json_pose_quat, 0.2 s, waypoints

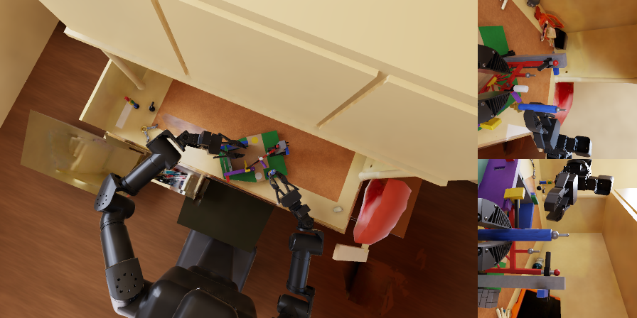R 515 -75 128, 55 83 -2, 83 -55 0, 16. L 552 84 169, 20 -94 -27, -98 -21 0, 22. Camera 413 46 1126, 11 4 -99, 38 -93 0
{"right": {"position": [0.515, -0.075, 0.128], "rotation": [0.331, -0.630, -0.340, -0.615], "gripper": 0.016}, "left": {"position": [0.552, 0.084, 0.169], "rotation": [0.380, 0.619, -0.501, 0.470], "gripper": 0.022}}

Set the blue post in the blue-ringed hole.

{"right": {"position": [0.515, -0.075, 0.124], "rotation": [0.330, -0.631, -0.340, -0.614], "gripper": 0.000}, "left": {"position": [0.551, 0.083, 0.169], "rotation": [0.378, 0.620, -0.500, 0.472], "gripper": 0.023}}
